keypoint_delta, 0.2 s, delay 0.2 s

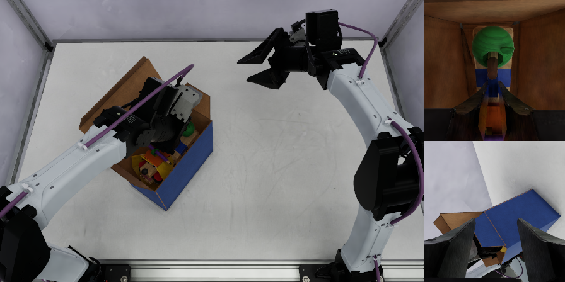R 83 648 500, -74 51 44, 43 86 -27, 56. L -101 735 343, 33 85 42, 80 -2 -60, 12. Camera 869, -1 91 42, 100 1 0

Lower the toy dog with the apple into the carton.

R500500500500500500500500500 L501510501490496515509495500
